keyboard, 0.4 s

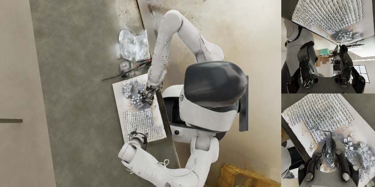R 17 1233 139, -30 65 -69, -92 0 40, 13. L -11 1147 -63, 20 91 37, -87 -1 49, 63. Camera 1356, -1 99 16, 100 1 0

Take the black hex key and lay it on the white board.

R> d7 f8 w46 i3 e1 l1 x6 L> d3 r6 s5
